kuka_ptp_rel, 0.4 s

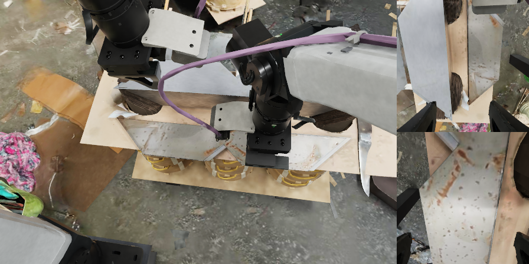R joints 34 102 64 -53 0 -57, 252 -60 45, 0 -1 -100, 100 2 0, 89. L joints -16 94 88 -80 7 74, 289 124 194, 5 -15 -99, -100 1 -5, 45. Camera 48 -4 542, 38 13 -92, 14 -99 -8

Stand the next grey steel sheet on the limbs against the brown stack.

R: PTP_REL {A1 0.02, A2 0.56, A3 -0.62, A4 1.24, A5 0.00, A6 0.02}
R: GRIP(89.6)
L: PTP_REL {A1 1.16, A2 3.29, A3 4.50, A4 -1.88, A5 0.24, A6 0.46}
L: GRIP(46.3)
